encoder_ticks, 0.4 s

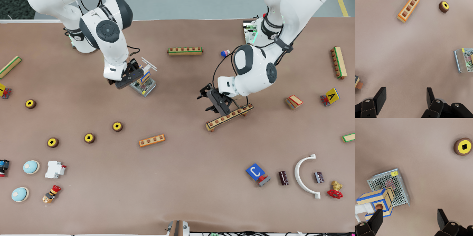R joints 34 -1 6 -131 0 121 5, 352 -225 192, -12 -10 -99, 58 -81 1, 86. L joints 11 20 -48 -132 -46 157 52, 446 137 125, -4 -59 -80, -66 -59 47, 66. Camera 861 37 1038, -35 -2 -94, -1 100 -2
2438,2032,2114,553,2052,3428,2105,86,2178,2277,1502,545,1519,3838,2638,66

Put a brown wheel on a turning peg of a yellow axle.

2399,2053,2078,589,2027,3454,2148,86,2125,2239,1573,533,1656,3851,2582,66
